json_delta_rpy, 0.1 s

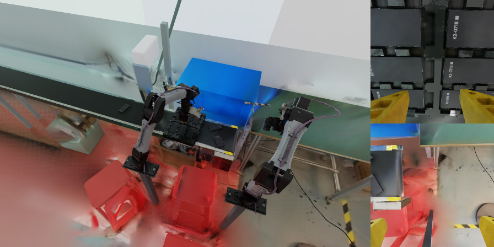R 271 -353 308, 45 2 -89, 0 -100 -2, 94. L 377 153 95, 1 -1 -100, -100 -1 -1, 53. Camera -375 -95 1023, 59 20 -78, 32 -95 0

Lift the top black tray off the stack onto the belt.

{"left": {"position": {"x": -1.1, "y": 0.5, "z": -3.9}, "rotation": {"roll": 0.0, "pitch": 0.2, "yaw": 0.0}, "grip": 0.55}}
